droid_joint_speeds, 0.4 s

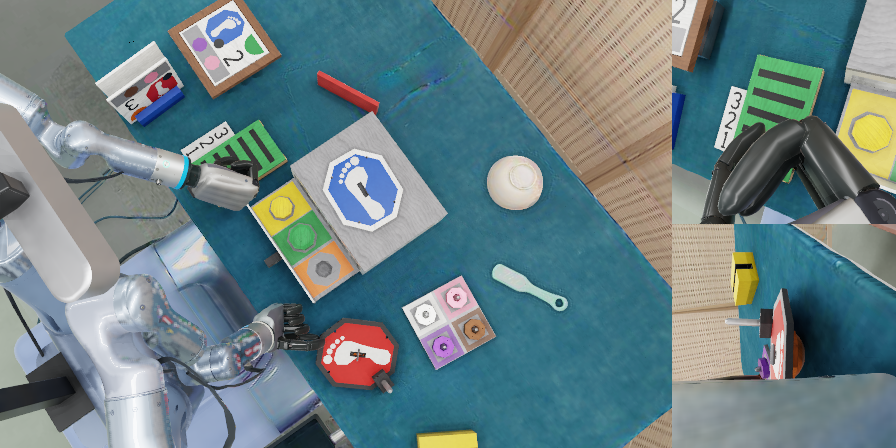R joints 150 -115 -32 -117 0 34 -78, 259 -160 57, 44 -81 -38, -13 36 -92, 32, tips -22 89 120, -41 114 145, -39 76 93, -50 75 74, -64 75 60. L joints -16 -73 -36 -125 19 19 171, 328 182 136, 35 38 -86, 28 -92 -29, 34, tips 12 93 123, 34 118 149, 30 71 85, 43 79 70, 57 75 56. Camera 304 -154 1217, 10 14 -99, 82 -58 0

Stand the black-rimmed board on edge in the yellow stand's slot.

[-0.24, 0.04, -0.10, 0.07, -0.06, 0.00, -0.14, 1.00, 0.011, 0.010, -0.027, 0.005, -0.033, -0.014, 0.000, 0.000, 0.000, 0.000, 0.000, 0.000, 0.000, 0.000, 0.000, 0.00, 0.00, 0.00, 0.00, 0.00, 0.00, 0.00, 0.63, 0.000, 0.000, 0.000, 0.000, 0.000, 0.000, 0.000, 0.000, 0.000, 0.000, 0.000, 0.000, 0.000, 0.000, 0.000]
